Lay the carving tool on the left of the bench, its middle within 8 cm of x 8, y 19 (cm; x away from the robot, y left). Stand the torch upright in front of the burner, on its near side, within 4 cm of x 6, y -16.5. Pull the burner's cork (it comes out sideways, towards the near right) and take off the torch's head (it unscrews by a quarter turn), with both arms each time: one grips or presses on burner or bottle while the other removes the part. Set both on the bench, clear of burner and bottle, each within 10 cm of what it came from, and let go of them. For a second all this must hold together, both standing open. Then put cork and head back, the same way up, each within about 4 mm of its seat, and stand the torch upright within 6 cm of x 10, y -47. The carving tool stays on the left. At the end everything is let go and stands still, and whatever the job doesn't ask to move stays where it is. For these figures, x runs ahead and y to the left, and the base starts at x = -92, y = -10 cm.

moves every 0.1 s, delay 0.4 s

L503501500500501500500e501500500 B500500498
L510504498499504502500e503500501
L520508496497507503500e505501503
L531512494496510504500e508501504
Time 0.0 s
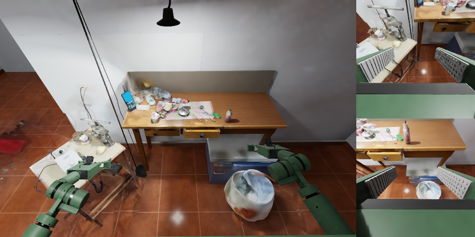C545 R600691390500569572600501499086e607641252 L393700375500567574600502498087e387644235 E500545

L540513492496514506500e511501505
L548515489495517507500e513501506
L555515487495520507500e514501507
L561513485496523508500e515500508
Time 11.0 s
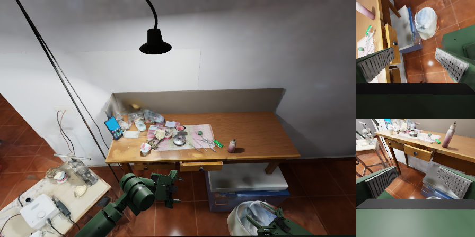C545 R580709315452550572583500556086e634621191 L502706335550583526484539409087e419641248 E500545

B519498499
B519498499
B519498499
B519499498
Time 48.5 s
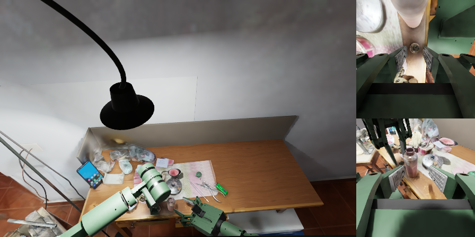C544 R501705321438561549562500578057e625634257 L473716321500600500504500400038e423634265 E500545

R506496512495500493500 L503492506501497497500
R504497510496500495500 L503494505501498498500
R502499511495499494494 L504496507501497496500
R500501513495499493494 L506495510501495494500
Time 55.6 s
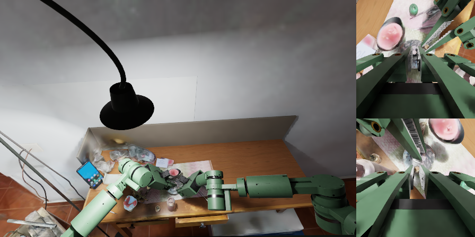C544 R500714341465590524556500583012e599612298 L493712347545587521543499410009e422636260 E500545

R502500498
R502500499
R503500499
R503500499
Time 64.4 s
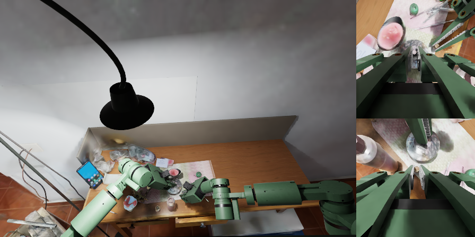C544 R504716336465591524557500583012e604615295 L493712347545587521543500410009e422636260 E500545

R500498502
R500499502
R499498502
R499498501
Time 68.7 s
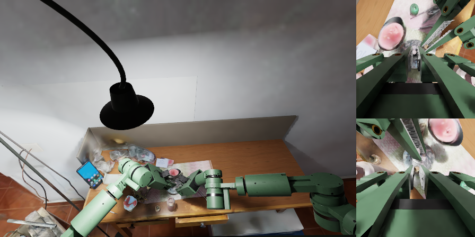C544 R499714342465591524557500582011e598611298 L493712347545587521543500410009e421636260 E500545

hold
hold
hold
hold
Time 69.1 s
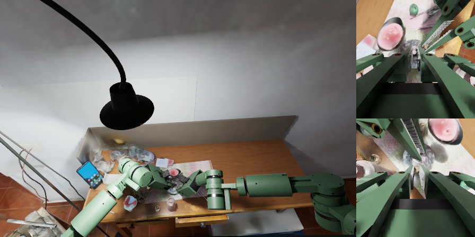C544 R499714341465591524556500583012e598611298 L493712347545587521543500410009e422636260 E500545

hold
R499500500
R498500501
R499500500500500500517 L500500501501500500516
R499500500500500500517 L500500500500500500516
R499500500500500500514 L500500500500500500514
L501499501500500500505
hold
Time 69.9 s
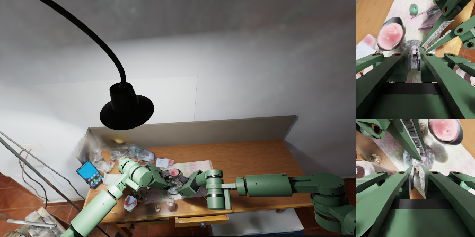C544 R499714341465591524557500582013e598611298 L493712347545587522543500410010e422636260 E500545

hold
hold
R502495498 L497495499
R504489497 L494490497
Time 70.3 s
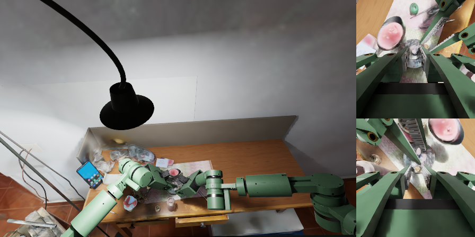C544 R499714341465591524557500582026e598611298 L493712347545587521543500410023e421636260 E500545

R505487497 L494488497
R503492498 L497493498
R503495495502500502505 L495495496500501501500
R505494491504501504505 L492494493499503503500
R506495490503501505505 L492494493499503504500
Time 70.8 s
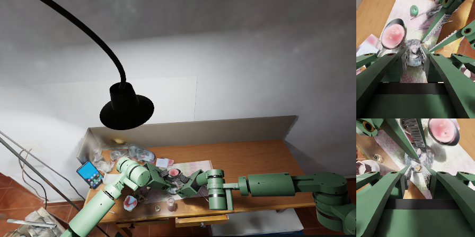C544 R500711340465591524556500583026e601611298 L491708346545587521543500410023e421636259 E500545

R506496489503501506509 L492497493498504505505
R506497488505502506508 L492500490497506506505
R506498486505502506506 L492499490498507507500
R504499488503501505500 L493499493498505506500
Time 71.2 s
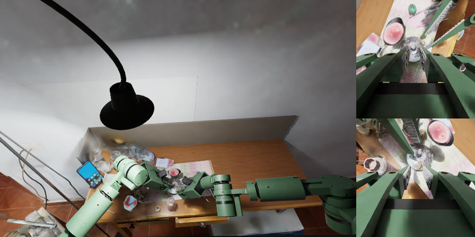C544 R502708337461588528557500582029e608614295 L488706344542589519541500409023e420636260 E500545

R503499489503501505508 L493501492499504506505
R503499488505502507508 L493501490499505506505
R503500486505502507507e518519465 L493501488498506507505
R503500488504502505500 L494501492499505506500
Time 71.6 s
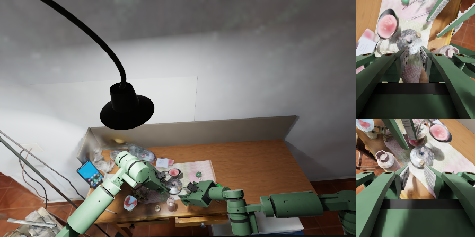C544 R504707332454582534559499581035e617621287 L485706340535593512533500406026e420635262 E500545

R500501488504501506509 L494501492499504505506
R497502487505500507509 L493502489499505506505
R497504487505501507507 L493502488499505507500
R497503489504501506500 L494502491499504505500
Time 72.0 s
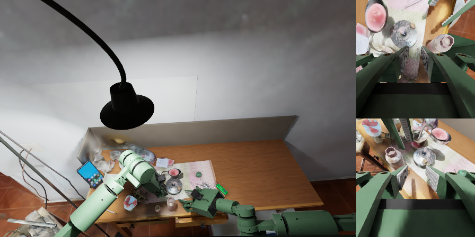C544 R505706328447574542561499579042e624627275 L482706335527596508526501403029e421634264 E500545

R496504490503500505507 L495501492499504505506
R494504491504500505507 L494502490499504506506
R494504492504500505506 L495501491500504505505
R494504492503500504500 L495501492499504504500
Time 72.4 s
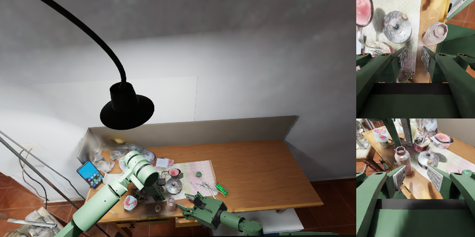C544 R503706323440565547562500579049e626632262 L479707331519598505519501402032e422634265 E500545

R496503494502501503500 L496501493499503504500
R496502495502500503506 L496501494500503504505
R496502496502500502506 L496502494500503504505
R497502496502501502505 L496502494499503503505
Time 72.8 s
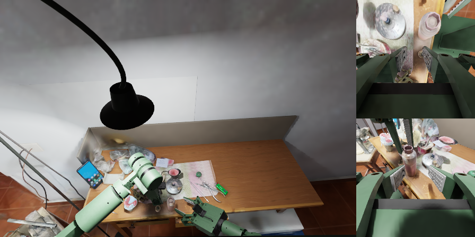C544 R500707320435557550561500579055e625636251 L476708327511599502513501401036e422634265 E500545

R497501496 L497502495499502503500
R498502497501500502500 L497502496499502503500
R498501498 L497501496500502503500
R499502497501500501500 L498500497500502503500
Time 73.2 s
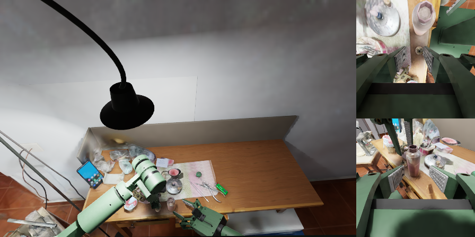C544 R498708318433553553562499579059e623637244 L475709324506600501509501400040e423633266 E500545

R498501498 L499501497
L499502499
L499503499
L499503499
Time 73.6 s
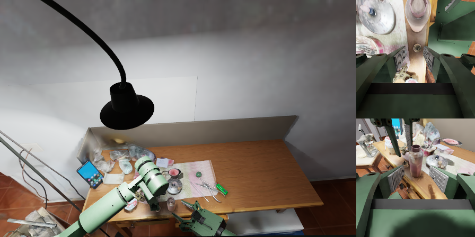C544 R497708317432551553561500579059e621638239 L474709322502600500506500400040e423633266 E500545

L499502499
L499502499500501501500
L499502499
L499502499
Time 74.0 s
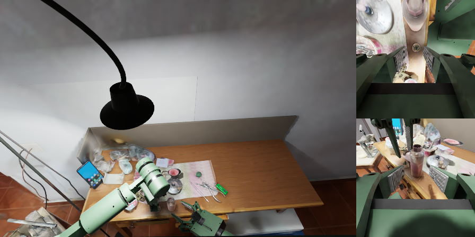C544 R497708316432550553562500579059e620638237 L474710322501600500506500400040e424633266 E500545

L500502499
L500502499
L499502499
L499503499
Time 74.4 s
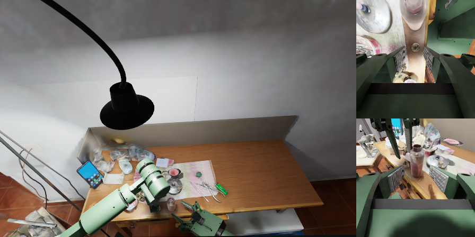C544 R497708316432550553562500579059e620638237 L473711321501600500505500400040e423633266 E500545

L499503500
L499502500
L499502499
hold
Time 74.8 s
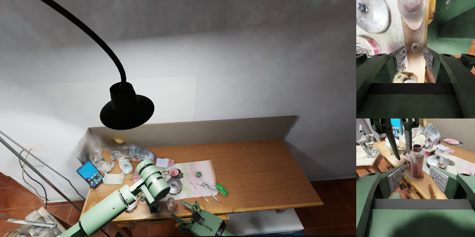C544 R497708316432550553562500579059e620638237 L473712321501600500505500400040e423634265 E500545

hold
hold
hold
hold
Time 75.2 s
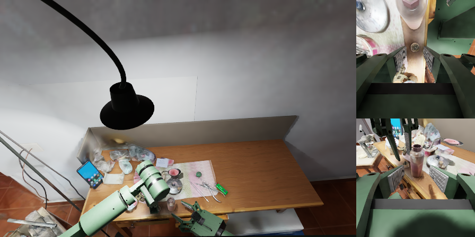C544 R497708316432550553562500579059e619638237 L473713321501600500505500400040e423634265 E500545

R497502502 L500504500
R494504505 L500509500
R492505506 L500511500
R492505506 L500511500
R492504507 L500510500
R492504507 L500510500
R492504506 L500509500
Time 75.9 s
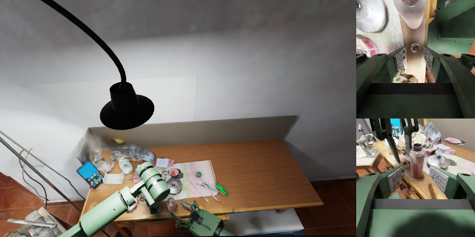C544 R495710318432550553562500579059e617639238 L473716321501600500505500400040e423634265 E500545

R492504506 L499508500
R491503507 L499505500
R491502507 L500503500
R491501507500500501496
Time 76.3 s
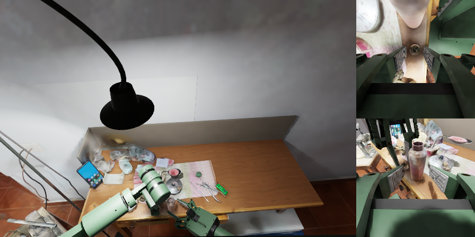C544 R492712320432551553562500579059e613640240 L473720321501600500505500400040e423634265 E500545

R492501507
R496501505501500499495 L500500500500500501495
R499500501501500500489 L500500500500500501495
R499500499500500500489 L500500500500500500495
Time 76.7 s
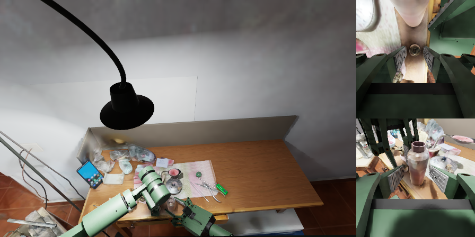C544 R488713323432550553562501579059e609640243 L473722321500600500505500400040e422634265 E500545

R500500501500499499489 L500500500500500500489
R500499500499500500489 L500500500500500500489
R501499500500500500495 L500500500500500500489
R500500500500500500489 L500500500500500500489
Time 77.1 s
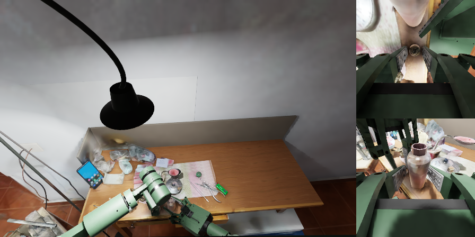C544 R487713324432550554562499579041e608640245 L473722321500600500505500400035e423634265 E500545

R500500501500500500495 L500500500500500500495
R500500500500500500495 L500500500500500500495
R500500500500500500495 L500494500500500500495
R500500500500500500505 L500488500500500500505
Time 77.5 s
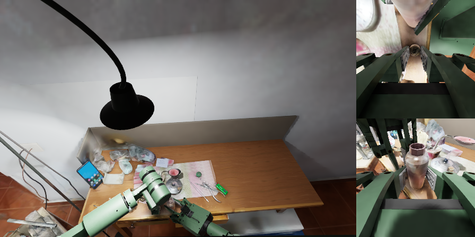C544 R487713324432550553562500579036e607640245 L473722321500600500505500400025e423634265 E500545

L501488500
L501488500
L501487501
L501486501
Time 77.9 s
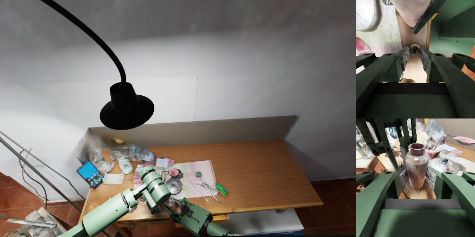C544 R487713324432550553562500579036e607640245 L473720321500600500505500400025e423634265 E500545

L501491500
L502491500500502500500
L502488501
L502486502500503500500
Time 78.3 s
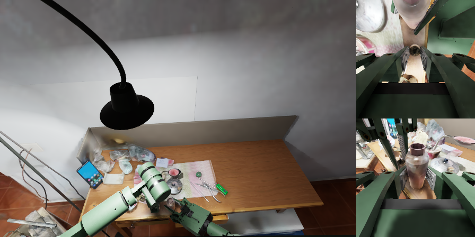C544 R487713324432550553562500579036e607640245 L473714321500600500505500400025e423633265 E500545

L502491501
L502492501
L502490500500502500500
L503489500
